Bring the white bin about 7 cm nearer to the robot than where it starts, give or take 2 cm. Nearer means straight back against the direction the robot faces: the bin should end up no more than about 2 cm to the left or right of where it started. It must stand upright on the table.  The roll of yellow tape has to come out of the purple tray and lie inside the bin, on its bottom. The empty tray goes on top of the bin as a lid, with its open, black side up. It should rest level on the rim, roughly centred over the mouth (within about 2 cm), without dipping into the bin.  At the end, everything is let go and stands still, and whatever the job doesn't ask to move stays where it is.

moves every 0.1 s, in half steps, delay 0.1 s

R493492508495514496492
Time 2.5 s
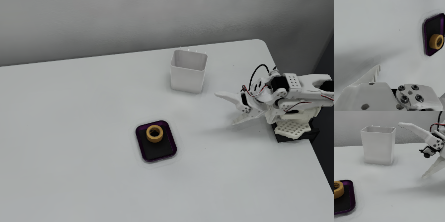C556 R538693371445583493584555499116

R483482515489528495492
R480478520486534495486
R479476518488534497490
R479476518488534497485
R479476518488534497490
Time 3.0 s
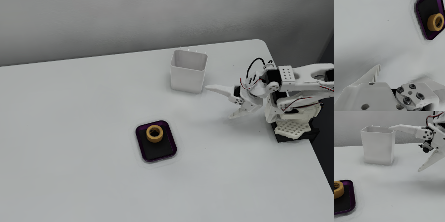C556 R536690376452588500583545469097

R480478520488534497485
R478476521489534498490
R478476521488534497484
R477476519488534497489
R478478521488534497484
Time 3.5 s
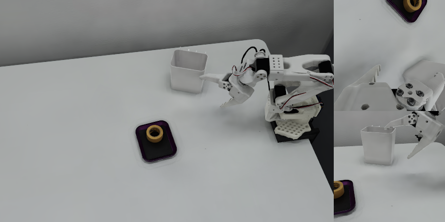C556 R530684381456589505569538438075

R480478520488534497489
R479478523488536497484
R479478523489534495489
R479478523489534495485
R479478523488536497490
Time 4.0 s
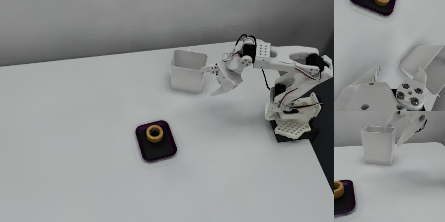C556 R525678387462592509546527415052

R479482523488534497486
R478484524490534497491
R479486525490534497489
R477486527490536497493
R477490527490536497491
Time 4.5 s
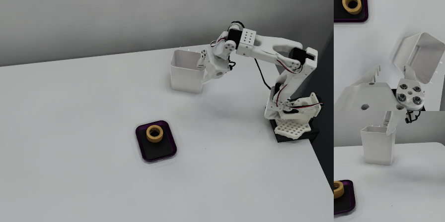C556 R521675394470595510516516402034

R477494527490534497494
R481496524492532499494
R482498523493528498500
R487498519494522499500
R493500510498510501500
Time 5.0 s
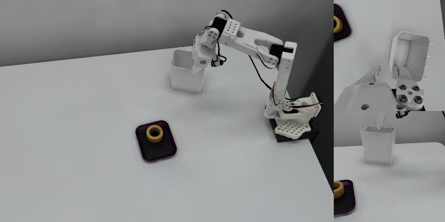C556 R517674400476597511488508401027

R493500508498508501500
R490502510497512500500
R489502513496514498500
R491500512497514500500
R491500512497514500500
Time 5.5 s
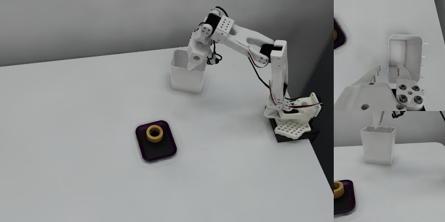C556 R515674403479597511477506403027

R493500508498508501500
R494500502
R497498500
R497498500
R496498498
R494498499
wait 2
R498512501498500494500
R497526502495502489500
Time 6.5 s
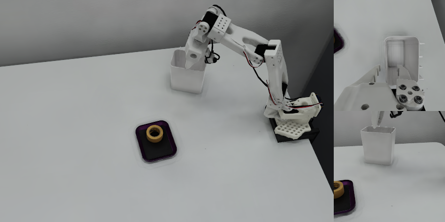C556 R514675404480597510473505404027

R496530501495502489500
R500524500496502491500
R500520500497500492500
R500518500497500492500
R500516500498500494500
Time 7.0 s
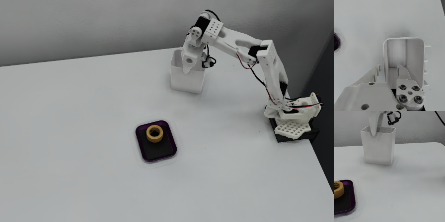C556 R514681404487599507473503404027

R500512500
R504508505498502497473
R503504510499506498473
R502504509499504498484
R501504502
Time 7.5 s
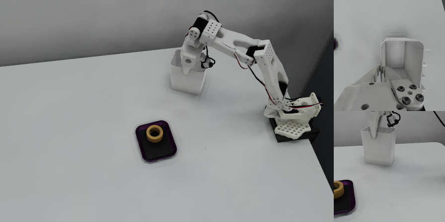C556 R514682405488599507471503404002

hold
hold
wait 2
R520490503503494500498
R538478504505488504498
R552482507506486501498
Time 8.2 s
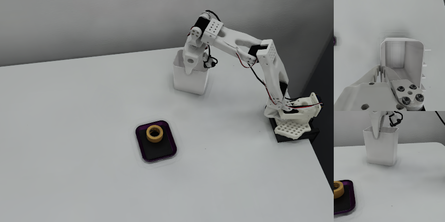C556 R519681405492599506473503404002

R546488506506486501498
R539492506504488499498
R529492506504490502498
R521494505504494502498
R514498502504494502498
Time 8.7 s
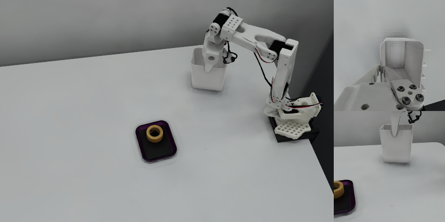C556 R529681406494600506482504402002

R510502503504494505498
R510502503504496505498
R508502504502496503498
R510502503502496503498
R511506502503496500498
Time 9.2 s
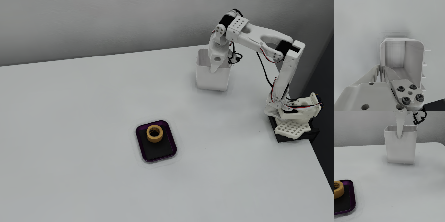C556 R531682406492599507485506401002

R510506503
R506504501
hold
hold
hold
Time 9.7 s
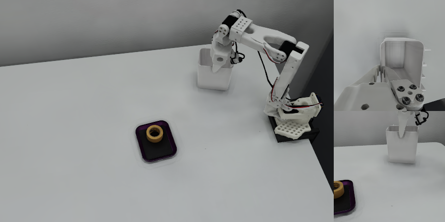C556 R532682407491599508485506401002

R500500497501496502522
R498500491500494500522
R497478490500494500520
R494454492502494503507
R478456469503484508510
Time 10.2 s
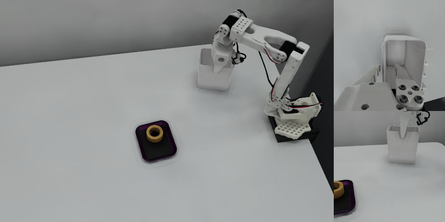C556 R533679406493600507486506401025

R464472447503474508508
R468480446502474506505
R463494450502480509509
R453508450500480510508
R448514446500476510505
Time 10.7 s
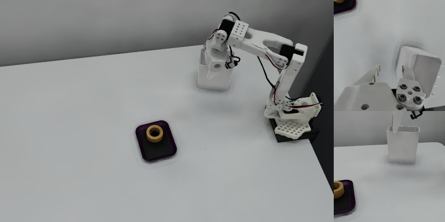C556 R524676394486599506507507401039

R449520448499480508509
R448520449499484508508
R446524450499486508505
R465514469499492506500
R466514468499494506506
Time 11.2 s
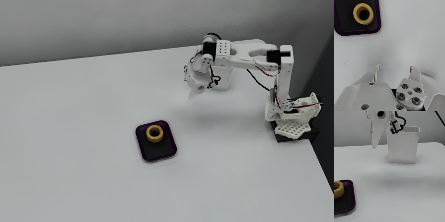C556 R513682383481598503520507402047

R455520459497494510506
R449530448496490508500
R468516466498494504500
R469516468496496505500
R463520463498496507500
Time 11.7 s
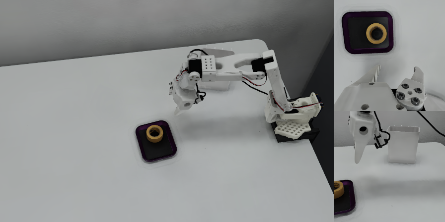C556 R503687375476597500524506403052

R464524462496494505500
R469518468498496507500
R478512477496498505500
R484512482
R488514487
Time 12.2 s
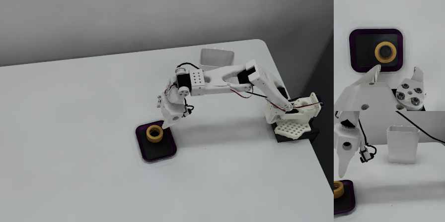C556 R497692369473596498526505404052

R492516486
R492510486
R491508487
R491510487
R493512488
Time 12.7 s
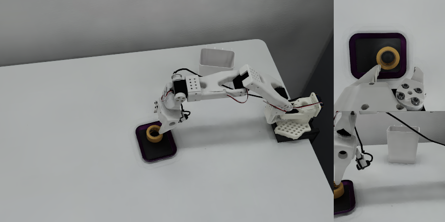C556 R495696368473596497526505404052

R495508489
R497502492
R498500494
R500498493
R500498493
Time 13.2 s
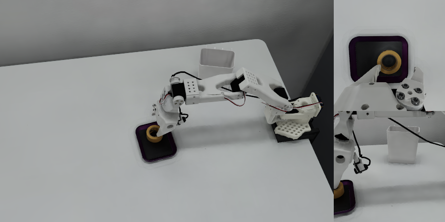C556 R494697367472596497526505404052

R500500493
R501498494
hold
hold
hold
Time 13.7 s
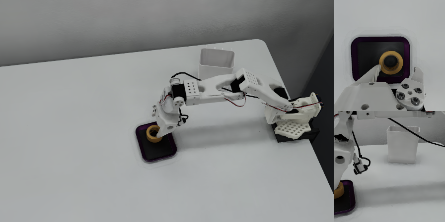C556 R494696366472596497526505404052

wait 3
R499510496500498497500
R498518491
R501520492
R502516496500498497500
R503520500
R503520500502498496500
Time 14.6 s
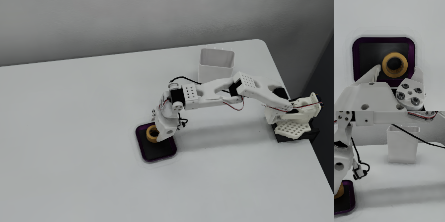C556 R494699365473596496527504404052

R501516502
R500510507500502497488
R494502512500504500488
R497504510500502500492
R500506507500502497482
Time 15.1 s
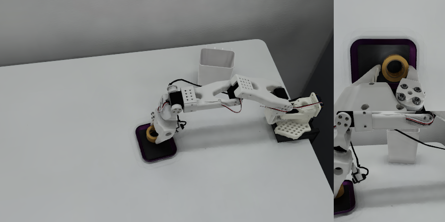C556 R493701365472596496527504404042

R499502506502500499483
R501502504502500499485
R502504506500502497485
R502504506500500497485
R504504505
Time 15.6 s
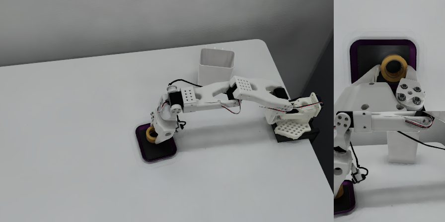C556 R493701365473596496527504404041

R502502503
hold
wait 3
R508480507498508501490
R512456513497514502490
R522450523495526504490
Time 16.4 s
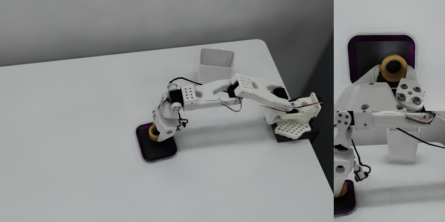C556 R497700367479598498523503403041

R520448527493534508490
R526454533492536503490
R526454533494536505490
R526454533494538505490
R525456531494538505490
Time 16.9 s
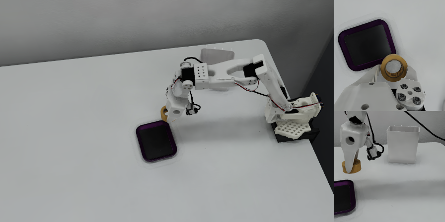C556 R503689376475597500490498401041

R527460530495536504490
R528460532495536504490
R527462530494538505490
R528464532494538505490
R527464530495536504490
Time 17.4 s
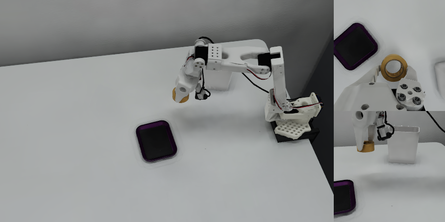C556 R510681384476597504457493410041

R527464530496536505490
R524466529495536506490
R525466531496538508490
R524472529496538505490
R524474529496538505490
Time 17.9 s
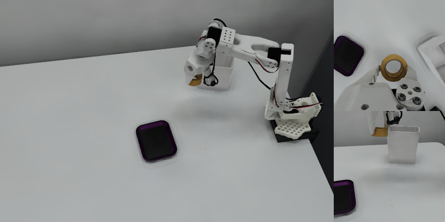C556 R518675392479598507429490430041

R522478531498538507490
R522478531498536507490
R521482529498536507490
R522484531498538507490
R524488529498538504490
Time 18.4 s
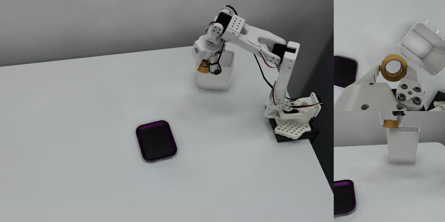C556 R524672400482598510410487459041

R522492531498538504490
R518494529499534506490
R517494523499528506490
R513494518501524504490
R507492510501514504490
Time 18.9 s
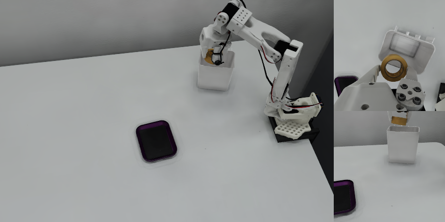C556 R529672407484598512402486486041

R506494508501510504490
R507496510500512503490
R507496512500514503490
R507496510500514503490
R507496510501514504490
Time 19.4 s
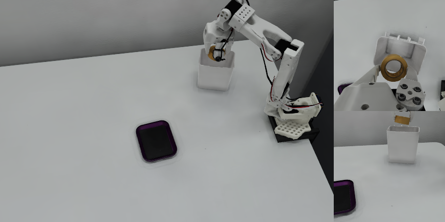C556 R531672409485598513401485497041

R505496506500510503490
R501496504501506502490
R498496501
R498494501
R498494501
R499496498
R499496498
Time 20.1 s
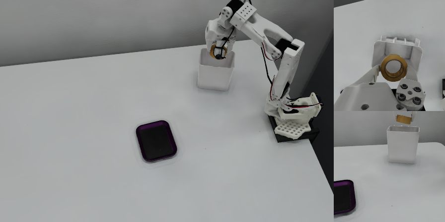C556 R532672410485598514401485502041

hold
hold
R504518502492508493490
R508538504484516485490
R508554504485512483490
R504556502489504488490
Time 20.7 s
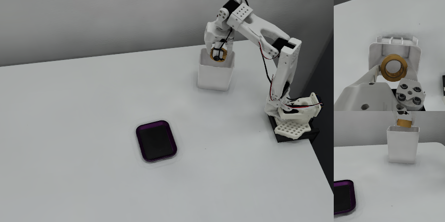C556 R533677411493599508401493510041

R501538502495500494490
R501532502
R501534502
R503534500
R501524502
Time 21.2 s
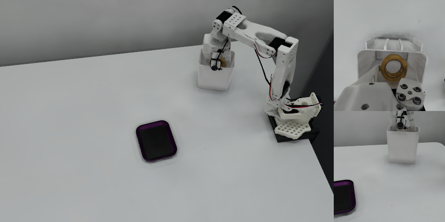C556 R533686411496600505401496510041

R501520502
R501518502
R503520500
R501518502
R502518499
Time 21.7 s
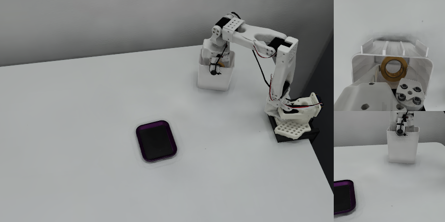C556 R533690411496600505401495510041

R501518502
R503512500499500498514
R503506500499500498507
R501504502
R501504502
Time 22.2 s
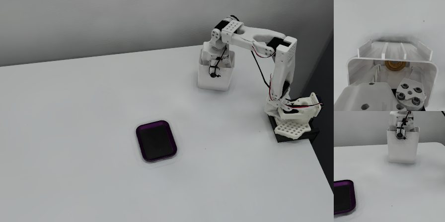C556 R533692411496600505401495510048

hold
R503504500
hold
hold
hold
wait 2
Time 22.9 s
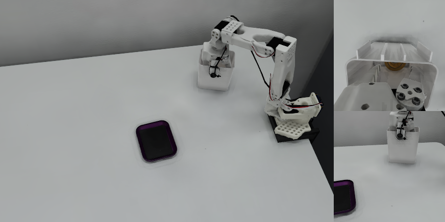C556 R533692411496600505401496510047

R500472497500500500487
R500444497501500502487
R496420498505498506483
R493406498511496512490
R485430483511480512493
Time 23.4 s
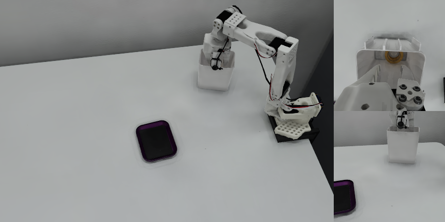C556 R533680411495600506401494510028

R478458469510466510500
R474476462508460507500
R476482463508460507500
R477490462505460504500
R476494461505460504500
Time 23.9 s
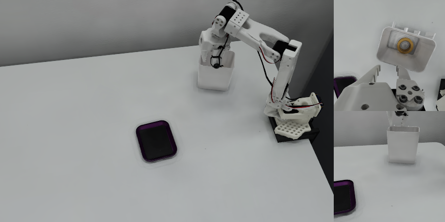C556 R527674403487599509403489479026

R478500459505458504500
R480504460505458504500
R478506459504458502500
R478508459504458502500
R476510461504460502500
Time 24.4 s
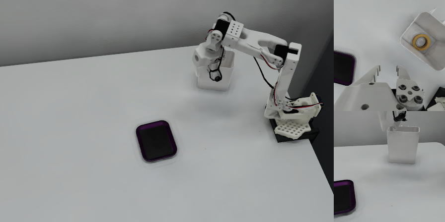C556 R522676393483598507416489446026

R478512459504460502500
R476514458503458500500
R477518455503458498500
R477516455503460500500
R475514456504460502500
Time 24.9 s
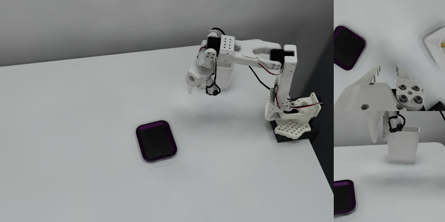C556 R517679384482598503437491423026

R475516456504458502495
R474516455504458502495
R473514453504460502500
R472516451504458502500
R472516451505458504500
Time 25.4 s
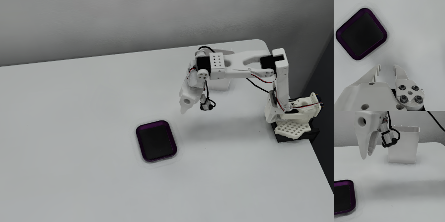C556 R510685373481598499472494404021

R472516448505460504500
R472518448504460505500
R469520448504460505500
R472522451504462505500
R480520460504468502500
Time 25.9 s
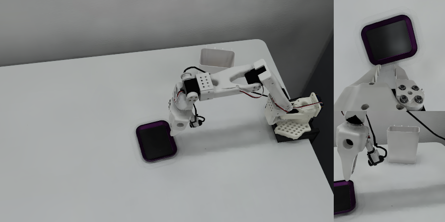C556 R502691361478597496506497400021

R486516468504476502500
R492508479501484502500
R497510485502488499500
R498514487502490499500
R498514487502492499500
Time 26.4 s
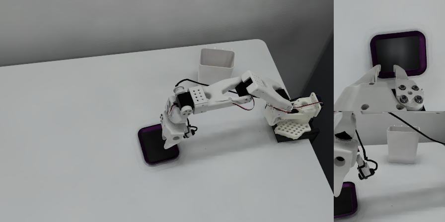C556 R499695356478597494518498402021

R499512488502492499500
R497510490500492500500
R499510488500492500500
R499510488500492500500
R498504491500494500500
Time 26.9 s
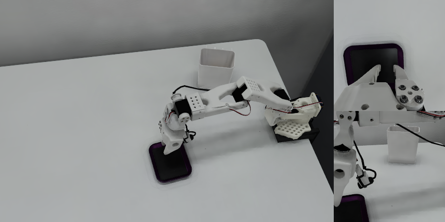C556 R499698355479598494522499402021

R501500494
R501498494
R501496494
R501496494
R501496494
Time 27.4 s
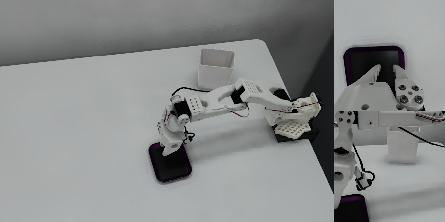C556 R498699354478597494523499403021

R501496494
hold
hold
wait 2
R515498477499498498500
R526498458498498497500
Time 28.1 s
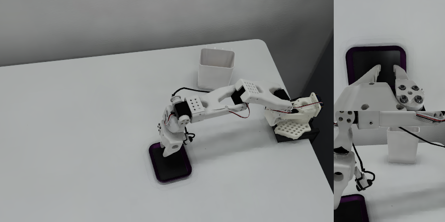C556 R501700353482598495525499403021

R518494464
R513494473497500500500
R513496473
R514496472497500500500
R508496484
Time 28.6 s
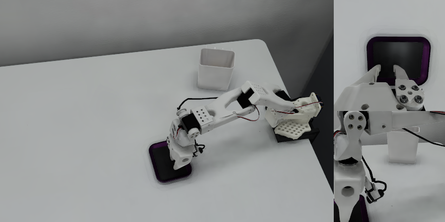C556 R505699345484598493528497404021

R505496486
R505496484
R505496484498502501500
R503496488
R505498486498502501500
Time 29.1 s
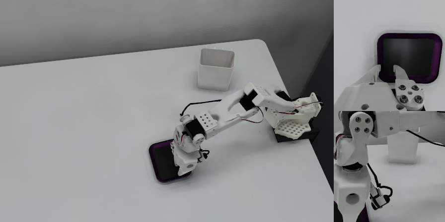C556 R507699341484598492528496404021

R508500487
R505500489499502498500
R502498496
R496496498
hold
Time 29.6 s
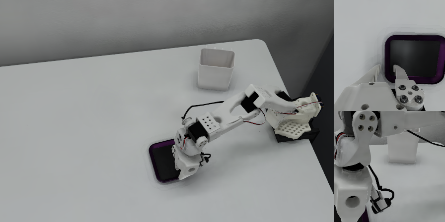C556 R507698339483598490528496404021

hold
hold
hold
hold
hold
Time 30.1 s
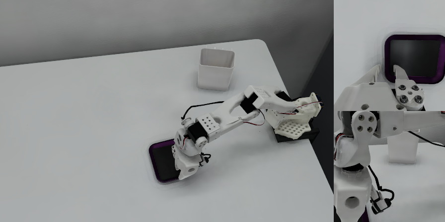C556 R507698339483598490527495404021

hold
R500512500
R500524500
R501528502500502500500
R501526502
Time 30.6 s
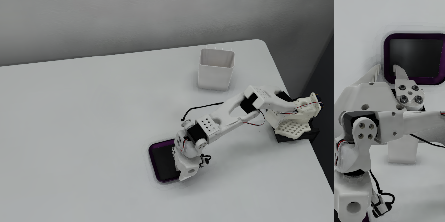C556 R508701339484598491527496404021

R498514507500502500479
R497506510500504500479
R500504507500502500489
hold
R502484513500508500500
